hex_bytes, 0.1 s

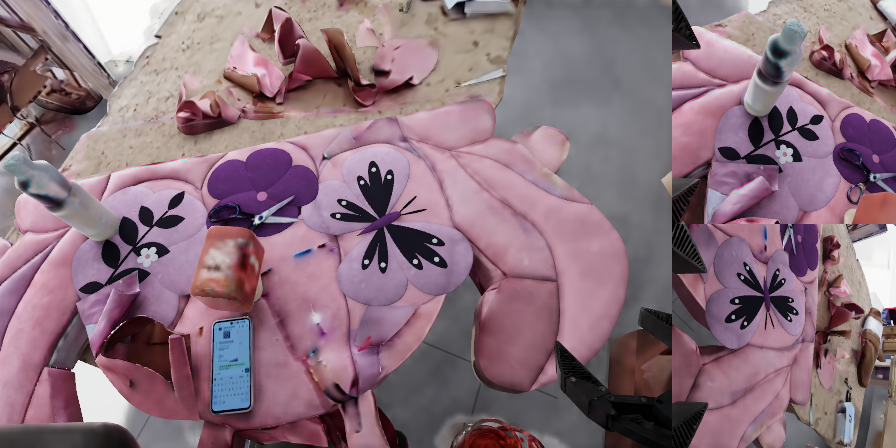R 242 494 105, -28 57 77, 95 3 32, 103. L -640 458 192, 16 80 57, 54 42 -73, 103. Camera 823, -10 88 46, 99 11 0

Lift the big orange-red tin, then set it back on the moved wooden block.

8008008008008008000008B779782F7E37699A3000
